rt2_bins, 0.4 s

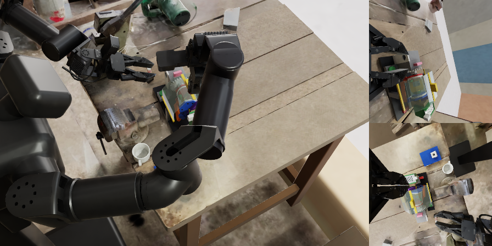R 487 -24 284, -3 24 -97, 34 92 21, 0. L 453 208 158, 86 -22 -45, -32 -94 -14, 39. Camera 103 -640 1211, 27 47 -84, 87 -49 0

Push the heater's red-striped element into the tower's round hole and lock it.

0 128 128 128 128 128 128 255 119 150 103 112 103 174 162
